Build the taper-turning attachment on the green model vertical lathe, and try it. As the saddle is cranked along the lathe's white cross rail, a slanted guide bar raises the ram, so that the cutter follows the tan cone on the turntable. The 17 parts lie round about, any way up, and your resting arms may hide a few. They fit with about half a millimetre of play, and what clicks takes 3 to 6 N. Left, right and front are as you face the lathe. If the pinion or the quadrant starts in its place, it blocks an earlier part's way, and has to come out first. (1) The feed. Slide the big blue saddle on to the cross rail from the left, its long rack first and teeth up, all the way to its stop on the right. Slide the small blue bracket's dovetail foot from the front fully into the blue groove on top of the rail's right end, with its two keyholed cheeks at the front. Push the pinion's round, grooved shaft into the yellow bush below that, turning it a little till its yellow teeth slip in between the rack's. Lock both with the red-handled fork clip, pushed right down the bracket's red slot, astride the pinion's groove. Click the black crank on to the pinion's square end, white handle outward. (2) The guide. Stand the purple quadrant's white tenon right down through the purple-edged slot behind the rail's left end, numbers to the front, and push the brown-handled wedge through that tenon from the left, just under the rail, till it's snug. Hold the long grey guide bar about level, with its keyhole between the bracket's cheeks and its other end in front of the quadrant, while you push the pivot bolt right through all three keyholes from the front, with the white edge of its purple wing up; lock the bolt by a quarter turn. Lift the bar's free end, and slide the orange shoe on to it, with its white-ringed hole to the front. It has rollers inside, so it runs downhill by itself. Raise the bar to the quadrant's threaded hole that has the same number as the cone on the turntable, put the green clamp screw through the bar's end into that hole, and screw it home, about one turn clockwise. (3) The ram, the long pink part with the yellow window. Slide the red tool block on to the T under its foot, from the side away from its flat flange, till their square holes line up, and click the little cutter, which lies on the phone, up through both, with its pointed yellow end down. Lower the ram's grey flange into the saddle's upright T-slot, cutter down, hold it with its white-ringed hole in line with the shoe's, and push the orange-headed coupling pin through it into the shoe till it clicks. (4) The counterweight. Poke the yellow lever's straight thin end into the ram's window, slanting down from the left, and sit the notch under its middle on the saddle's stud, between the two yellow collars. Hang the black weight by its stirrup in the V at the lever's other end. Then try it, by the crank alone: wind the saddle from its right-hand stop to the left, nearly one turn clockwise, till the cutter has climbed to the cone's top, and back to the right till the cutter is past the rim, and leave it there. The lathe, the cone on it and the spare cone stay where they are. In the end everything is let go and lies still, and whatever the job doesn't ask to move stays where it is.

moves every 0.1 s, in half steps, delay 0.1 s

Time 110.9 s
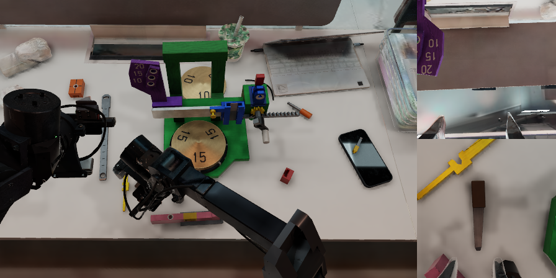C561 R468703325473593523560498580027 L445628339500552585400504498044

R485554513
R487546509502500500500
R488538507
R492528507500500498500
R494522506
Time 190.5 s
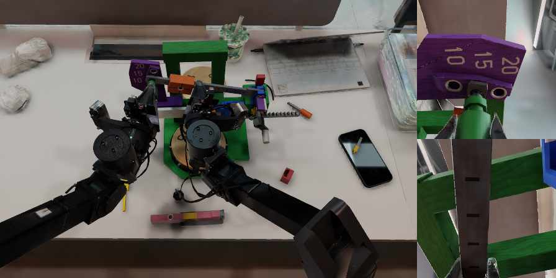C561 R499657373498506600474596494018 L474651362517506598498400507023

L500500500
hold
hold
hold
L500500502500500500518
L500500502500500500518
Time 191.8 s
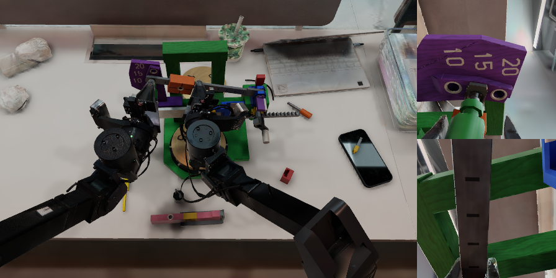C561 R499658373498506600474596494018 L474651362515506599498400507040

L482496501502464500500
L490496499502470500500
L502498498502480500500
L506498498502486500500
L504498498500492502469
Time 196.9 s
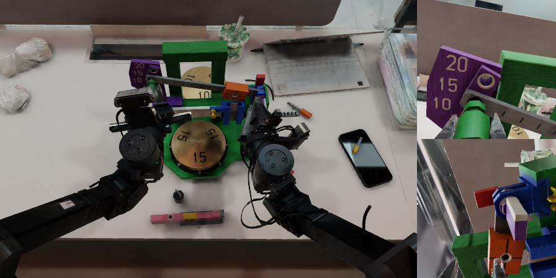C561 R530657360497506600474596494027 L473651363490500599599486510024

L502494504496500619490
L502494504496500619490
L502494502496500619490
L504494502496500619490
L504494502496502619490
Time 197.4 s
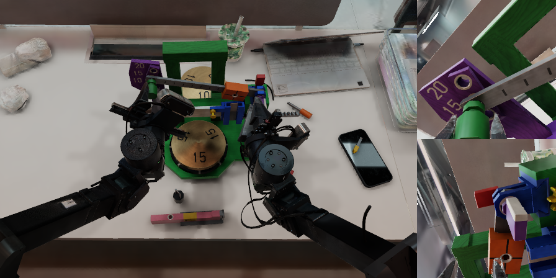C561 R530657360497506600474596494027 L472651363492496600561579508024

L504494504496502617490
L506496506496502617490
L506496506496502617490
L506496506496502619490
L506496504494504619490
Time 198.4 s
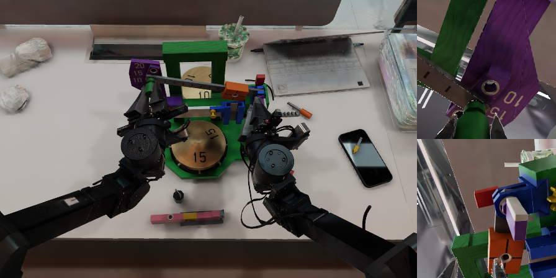C561 R530657360497506600474596494027 L472650364499500600406534499024

L506500502498504532490
L504502502499504508490
L504500506
L500500500500500500490
hold
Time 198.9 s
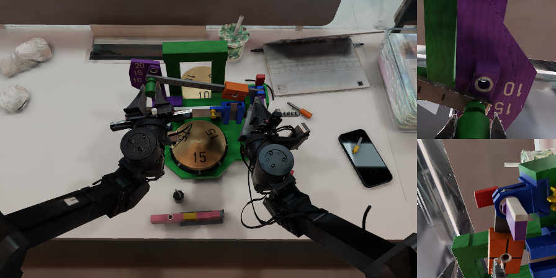C561 R530657360497506600474596494027 L473650364499501600402521499024

hold
hold
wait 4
L500500500500500500524
L500500500500500500524
L500500500500500500516
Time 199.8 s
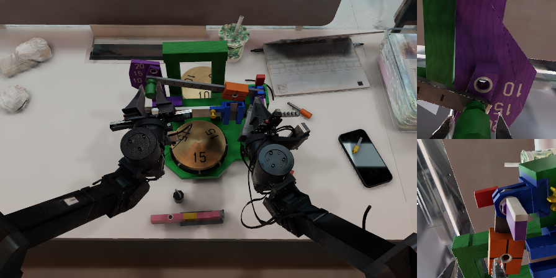C561 R530657360497506600474596494027 L472650364498500600402521498044

hold
hold
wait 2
L502500500503502456500
L502500500506502411500
L502500502508502383500
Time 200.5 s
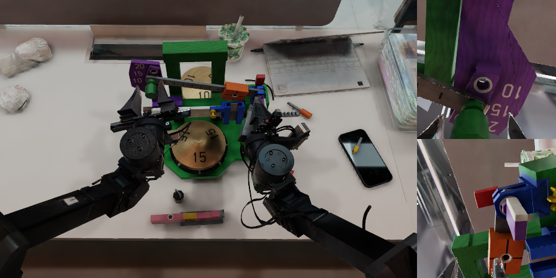C561 R530657360497506600474596494027 L472649364498499600410543499046

L502500500508502375500
L502502500508504375500
L502504500508504375500
L502502500508504375500
L502502500507504373500
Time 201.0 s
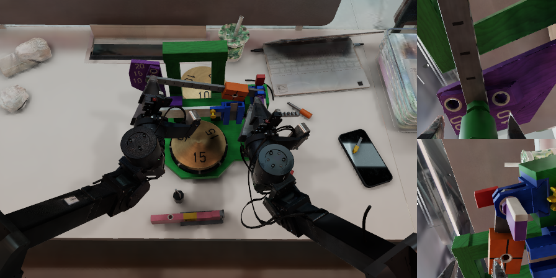C561 R530657360497506600474596494027 L471650364495495600485599504046

L504502500507504373500
L504500500507504373500
L502500500508504375500
L502500500508504375500
L502498498505502420464
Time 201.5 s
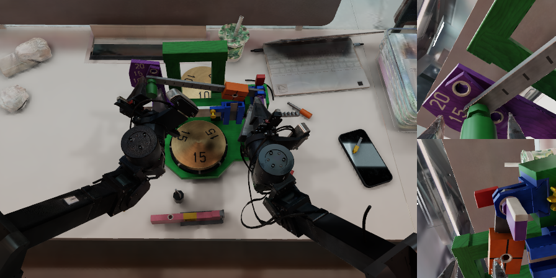C561 R530657360497506600474596494027 L471650364490495599573567511046

L504498498502502464464
L502500500501500490478
L500498500502500496486
L500496500502500496486
L500496500500500496486
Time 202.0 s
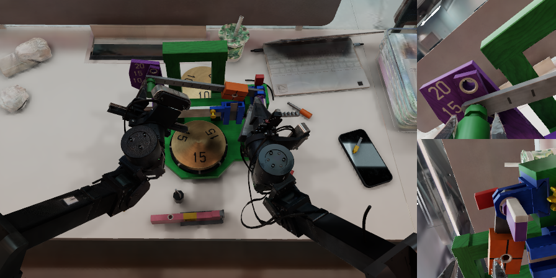C561 R530657360497506600474596494027 L472650364490496599583555511024

hold
hold
hold
hold
L500498500497500546490
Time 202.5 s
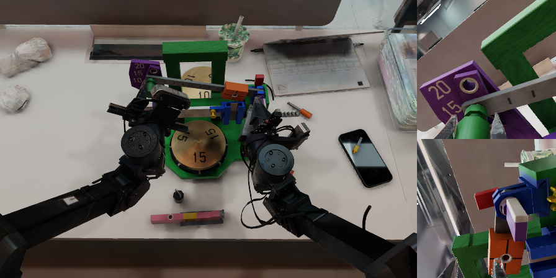C561 R530657360497506600474596494027 L472650364490496599583555511024

L500498502496498590490
L500498506494498617490
L499498508492498625490
L501500510493498627490
L501500512493498627490
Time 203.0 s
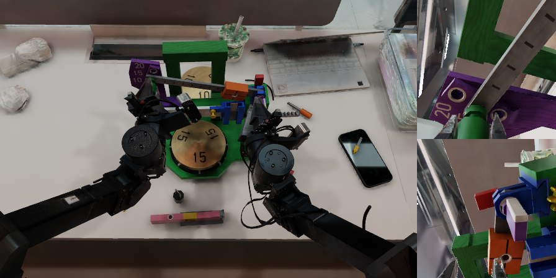C561 R530657360497506600474596494027 L472650365494495600517598506024

L501500510493498627490
L498500506490500625490
L498500504491500627490
L500502504491500627490
L498500502493498629490
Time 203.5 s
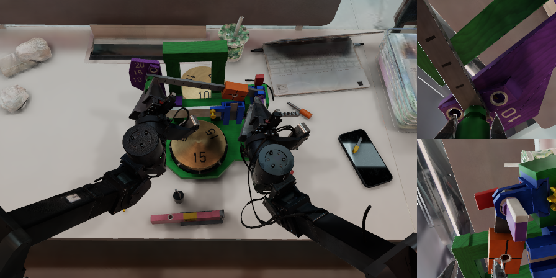C561 R530657360497506600474596494027 L472650365498498600429571500024

L500500500500500500490
L500500500500500500485
L500500500500500504485
L500500500499500514486
L500500500501500508490
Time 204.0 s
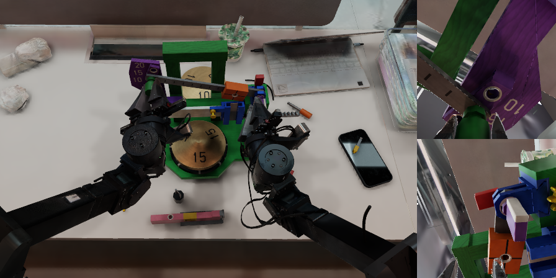C561 R530657360497506600474596494027 L472650365498499600419559499025

L500500500499500516490
L500500502498500526490
L500500502498500534490
L500500500500500500490
L500500500500500500490
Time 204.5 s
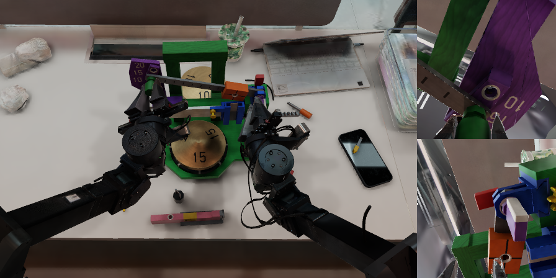C561 R530657360497506600474596494027 L472650365498500600414552499025

hold
hold
L500500500500500502514
L500500500500500502514
L500500500500500500510
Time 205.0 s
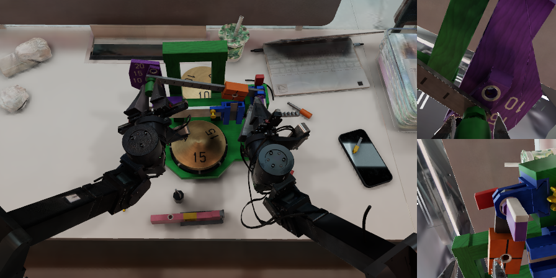C561 R530657360497506600474596494027 L472650365498500600414551499036

hold
hold
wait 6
R510494503496496496500 L504510476496502498500
R522486506494490496500 L511520451492504497500
R555462506500494498500 L532540436483518487496
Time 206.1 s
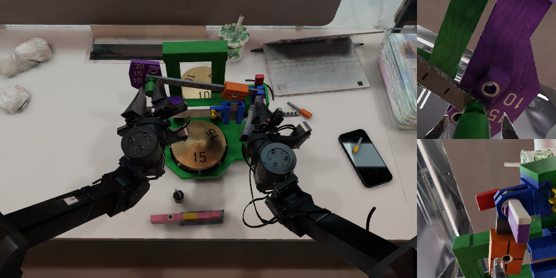C561 R532656361495507600475596492027 L473650361499501600415553499037

R578440505508496501500 L550554434476528478500
R588468502506500502500 L556576442462534465495
R586510500502502498500 L557592448451534453500
R566540498498502498500 L546604443441528452500
R556538496498502498500 L542606435435522452500
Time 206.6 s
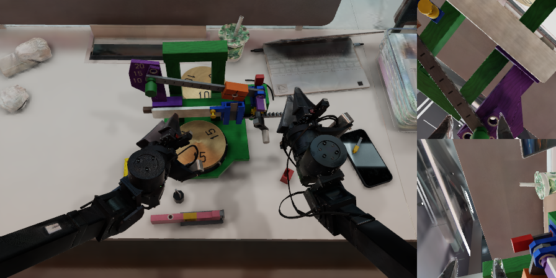C561 R553652362497505600473596494027 L484665348526525593435576498032

R540530495 L533600432429512455500
R536526496498502498500 L527598430425506457500
R516514497 L521592428423498461500
R504506500 L519582431423494463500
L513570433422486467500
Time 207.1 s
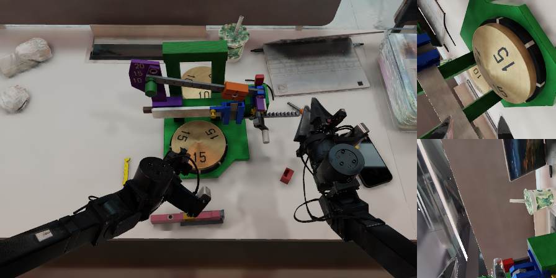C561 R560657361498506600474596493027 L491685332544559568463581454032

L511568431420484471500
L508560433420478475500
L508552435422476479500
L506540443427474483500
L504532448431474487500
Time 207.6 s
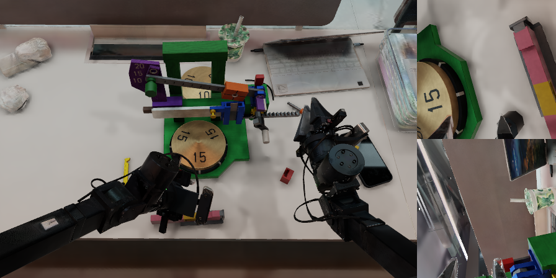C561 R560657361498506600474596494027 L493696320549579536489546412032

L501524452441476490500
L499520454447480494500
L499514462456484495500
L502512466462488497500
L500508476472490498500
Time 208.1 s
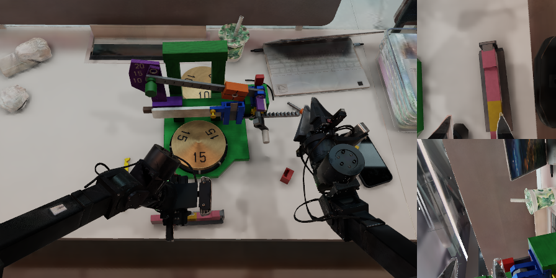C561 R560657361498506600474596494027 L494699313551585515508513401032

L499508480480494499500
L499506484486498501500
L499508486490500501500
L499508488492502501500
L497508488494502500500
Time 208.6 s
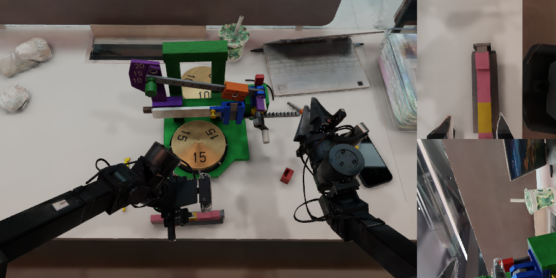C561 R560657361498506600474596494027 L494699312551585511512506401032

L497506488494502500500
L497506490
L497506490
L498506494
L498504496
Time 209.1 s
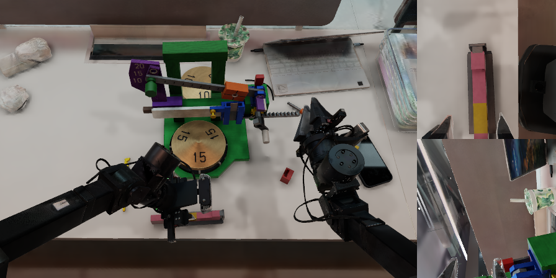C561 R560657361498506600474596494027 L494699310551585509511504401032

hold
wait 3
L515516507502498500500
L529532514504496498500
L533542514
L529542510504498500500
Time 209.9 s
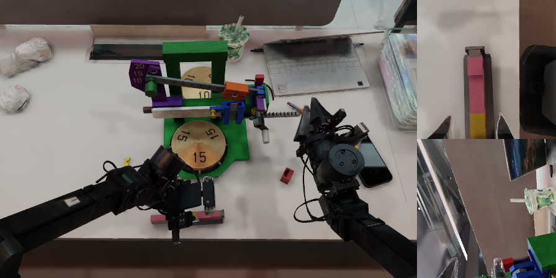C561 R560657361498506600474596494027 L497705311552585508512503401032

L523536508
L517530507502498502500
L510522505
L508518503502500502500
L504510504
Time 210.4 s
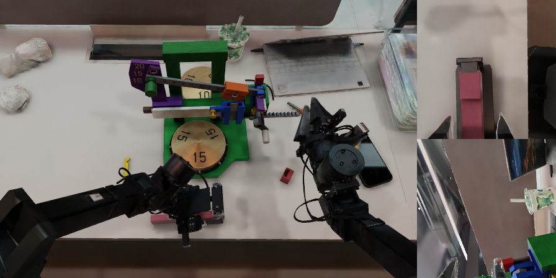C561 R560657361498506600474596494027 L501712310551586507511502401032

L502502506
L503498508504498500474
L502498506502498500474
L502498506502498500488
L502500506502498502492
